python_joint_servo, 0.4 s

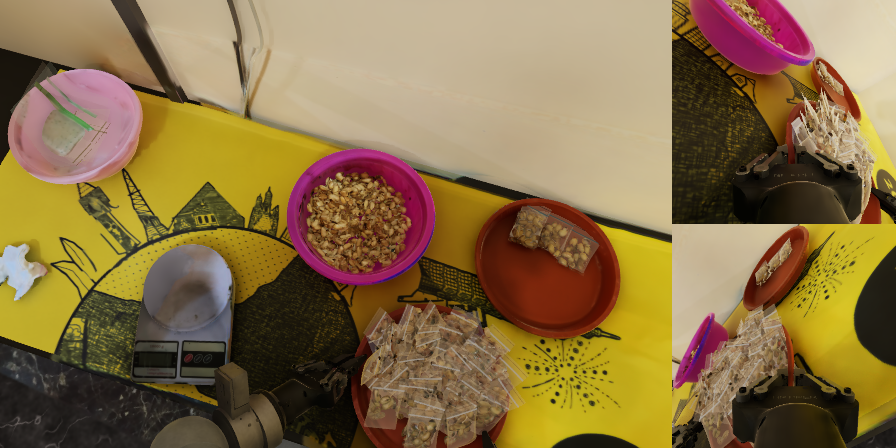R joints -138 70 32 126 69 5 -1, 217 -240 23, 84 10 -53, -38 -59 -71, 9. L joints 79 -48 10 -118 -74 17 -14, 323 -36 23, 49 -70 -52, -28 -69 67, 10. Camera 296 7 757, 33 2 -95, 8 -100 1
right.servo_j([-2.407, 1.217, 0.557, 2.194, 1.206, 0.080, -0.023])
right.gripper.move(0.009)
left.servo_j([1.387, -0.835, 0.181, -2.051, -1.299, 0.294, -0.252])
left.gripper.move(0.010)

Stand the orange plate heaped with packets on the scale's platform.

right.servo_j([-2.461, 1.211, 0.569, 2.264, 1.193, 0.073, -0.002])
right.gripper.move(0.000)
left.servo_j([1.419, -0.798, 0.153, -2.125, -1.326, 0.289, -0.294])
left.gripper.move(0.000)
